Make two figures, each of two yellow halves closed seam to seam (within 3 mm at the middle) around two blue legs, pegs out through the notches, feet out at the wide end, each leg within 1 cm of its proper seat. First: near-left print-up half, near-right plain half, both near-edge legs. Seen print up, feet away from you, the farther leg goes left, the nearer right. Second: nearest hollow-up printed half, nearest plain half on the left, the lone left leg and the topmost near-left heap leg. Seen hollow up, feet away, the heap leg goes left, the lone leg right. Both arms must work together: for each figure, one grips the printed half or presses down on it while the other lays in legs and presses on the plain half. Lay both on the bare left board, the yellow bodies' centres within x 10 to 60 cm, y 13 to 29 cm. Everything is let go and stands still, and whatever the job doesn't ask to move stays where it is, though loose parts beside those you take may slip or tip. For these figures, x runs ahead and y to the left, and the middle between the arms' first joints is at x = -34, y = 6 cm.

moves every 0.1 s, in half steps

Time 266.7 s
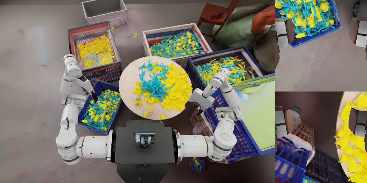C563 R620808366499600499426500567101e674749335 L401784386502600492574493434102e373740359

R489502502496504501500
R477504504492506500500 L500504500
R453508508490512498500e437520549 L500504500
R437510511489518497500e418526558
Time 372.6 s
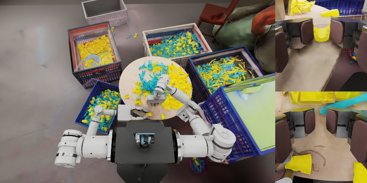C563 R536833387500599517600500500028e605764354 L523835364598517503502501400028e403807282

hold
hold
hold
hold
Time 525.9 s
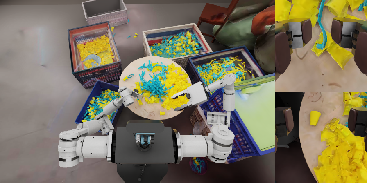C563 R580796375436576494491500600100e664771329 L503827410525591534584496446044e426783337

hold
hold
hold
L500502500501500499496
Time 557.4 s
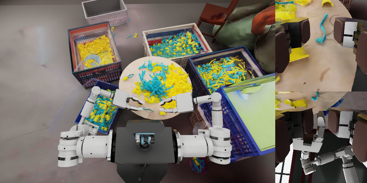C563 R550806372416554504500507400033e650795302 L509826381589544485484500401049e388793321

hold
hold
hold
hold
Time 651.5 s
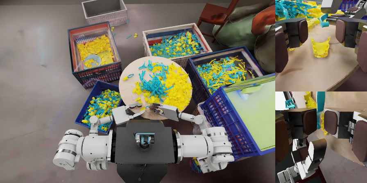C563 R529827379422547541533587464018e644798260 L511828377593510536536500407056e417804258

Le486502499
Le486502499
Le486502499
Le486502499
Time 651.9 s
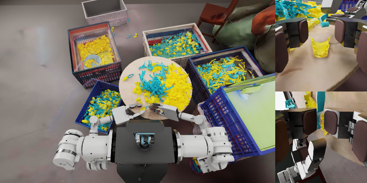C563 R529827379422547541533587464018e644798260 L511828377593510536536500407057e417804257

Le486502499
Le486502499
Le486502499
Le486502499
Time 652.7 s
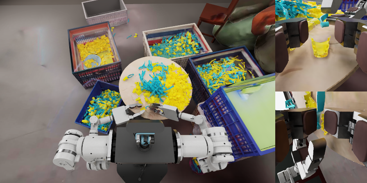C563 R529827379422547541533587464018e644798260 L511828377593510536536500407057e417804257

Le486502499
Le486502499
Le486502499
Le486502499
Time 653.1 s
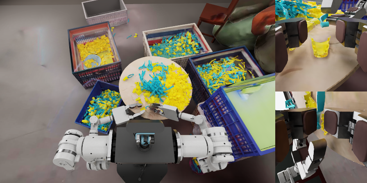C563 R529827379422547541533587464018e644798260 L511828377593510536536500407057e419804258

L510496499500498500483
L521492497500496503485
L520492501500498503514
L515490511
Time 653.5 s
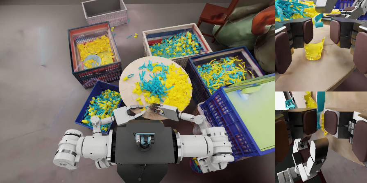C563 R529827379422547541533587464018e644798260 L514829375593511535536500407039e434801260

L513490515
L514500506
L514500504
L511500503
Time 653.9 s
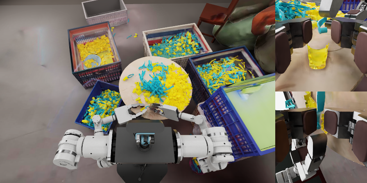C563 R529827379422547541533587464018e644798260 L517828378592510537537501407042e437800261

L507500502
L506500500
L504500499
L503500500
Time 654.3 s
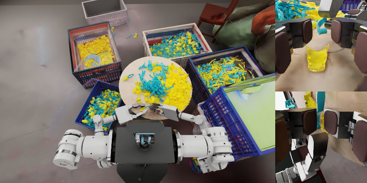C563 R529827379422547541533587464018e644798260 L518828378592511537537501407040e437800261

hold
hold
hold
hold
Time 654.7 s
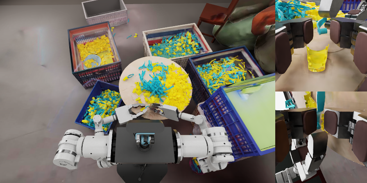C563 R529827379422547541533587464018e644798260 L518828378592511537537501407040e437800261

hold
hold
hold
hold
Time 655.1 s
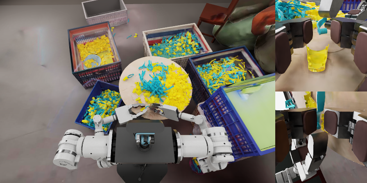C563 R529827379422547541533587464018e644798260 L518828378592511537537501407041e437800261

hold
hold
hold
hold
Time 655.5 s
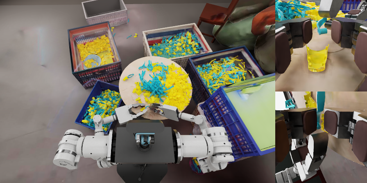C563 R529827379422547541533587464018e644798260 L518828378592511537537501407042e437800261

hold
hold
hold
hold
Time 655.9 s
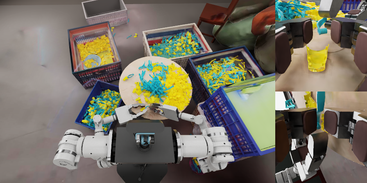C563 R529827379422547541533587464018e644798260 L518828378592511537537501407040e437800261

hold
hold
hold
hold
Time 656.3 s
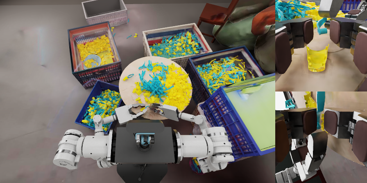C563 R529827379422547541533587464018e644798260 L518828378592511537537501407040e437800261

hold
hold
hold
hold
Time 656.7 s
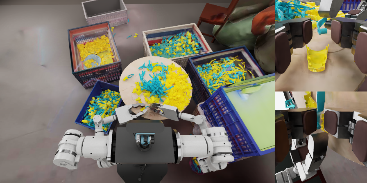C563 R529827379422547541533587464018e644798260 L518828378592511537537501407042e437800261

hold
hold
hold
hold
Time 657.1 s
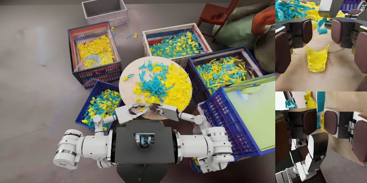C563 R529827379422547541533587464018e644798260 L518828378592511537537501407040e437800261

hold
hold
hold
hold
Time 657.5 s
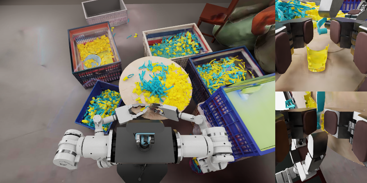C563 R529827379422547541533587464018e644798260 L518828378592511537537501407038e437800261

hold
hold
hold
hold
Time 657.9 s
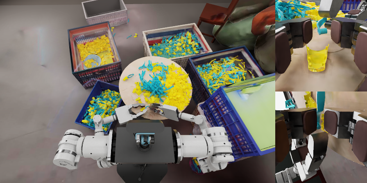C563 R529827379422547541533587464018e644798260 L518828378592511537537501407042e437800261

hold
hold
hold
hold
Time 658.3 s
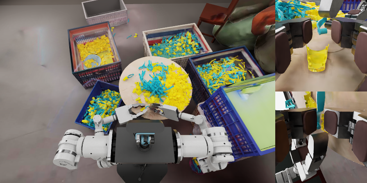C563 R529827379422547541533587464018e644798260 L518828378592511537537501407040e437800261

hold
hold
hold
hold
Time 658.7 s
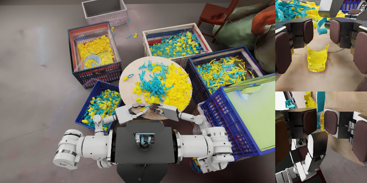C563 R529827379422547541533587464018e644798260 L518828378592511537537501407038e437800261

hold
hold
hold
hold
